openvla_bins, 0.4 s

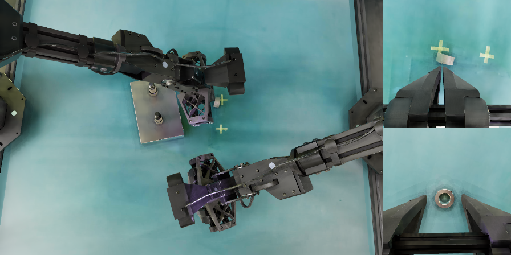R 10 155 755, -42 32 85, -29 -93 21, 45. L 43 -68 785, 42 17 89, 9 97 -23, 0. Camera 786, 3 -22 -97

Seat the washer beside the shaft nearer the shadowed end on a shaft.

128 128 128 128 128 128 174 128 128 128 128 128 127 0
